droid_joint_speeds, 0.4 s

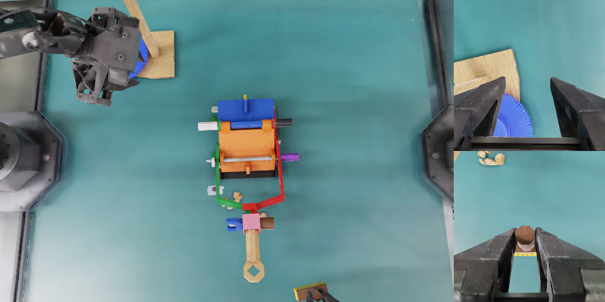R joints 52 35 -16 -33 101 129, -245 -119 126, 69 16 -71, 23 -97 0, 14. L joints 31 -21 47 -10 39 52, 138 184 153, 10 -44 -89, -96 19 -20, 35. Camera -156 -7 792, 22 4 -97, 0 -100 -5

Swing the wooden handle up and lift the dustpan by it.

[0.00, 0.00, 0.00, 0.00, 0.00, 0.00, 1.00, -0.28, 0.15, 0.01, -0.15, -0.46, 0.08, 0.54]
